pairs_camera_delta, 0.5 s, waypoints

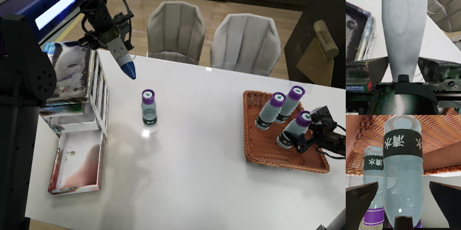R 416 46 724, -47 -30 83, -85 39 -34, 77. L -186 -230 675, 5 19 98, 87 -49 6, 54. Camera 693, 3 -60 -80

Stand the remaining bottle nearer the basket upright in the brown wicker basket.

R: position x=+4 y=+3 z=+2 rotation rx=-0.9 ry=+1.1 rz=-0.2 grip=+1 | L: position x=-1 y=-1 z=+0 rotation rx=+0.2 ry=-0.4 rz=+0.0 grip=-40
